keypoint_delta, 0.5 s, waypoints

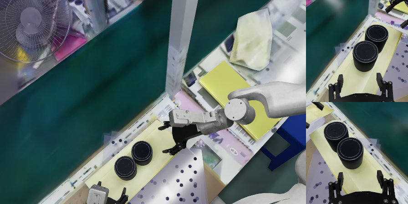R 40 833 225, -78 62 -13, -16 0 99, 70. L -125 831 70, 18 61 77, 97 0 -23, 70. Camera 1021, 0 92 39, 100 0 0

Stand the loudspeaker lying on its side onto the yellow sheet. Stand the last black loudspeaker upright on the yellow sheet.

done
